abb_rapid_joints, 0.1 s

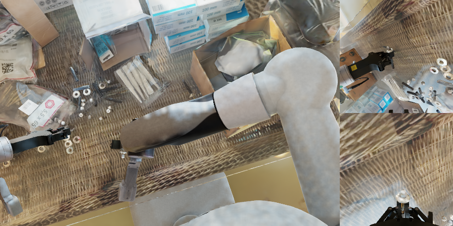R joints 93 1 -117 -91 11 18 43, 324 143 13, 11 30 -95, 32 89 32, 4. L joints -70 83 81 -96 86 -51 36, 385 271 152, 20 -74 -64, 39 66 -64, 21. Camera 183 36 932, 22 -6 -97, -26 -96 0
T_ROB_R: MoveAbsJ [92.8,1.4,-116.9,-91.3,10.7,18.1,43.0], vmax, fine, tool0;
T_ROB_R: g_MoveTo 4.5;
T_ROB_L: MoveAbsJ [-69.9,83.5,81.4,-95.8,86.0,-51.4,36.2], vmax, fine, tool0;
T_ROB_L: g_MoveTo 20.9;

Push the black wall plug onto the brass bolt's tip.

T_ROB_R: MoveAbsJ [92.7,1.3,-116.8,-91.3,10.6,18.1,43.0], vmax, fine, tool0;
T_ROB_R: g_MoveTo 17.6;
T_ROB_L: g_MoveTo 21.6;
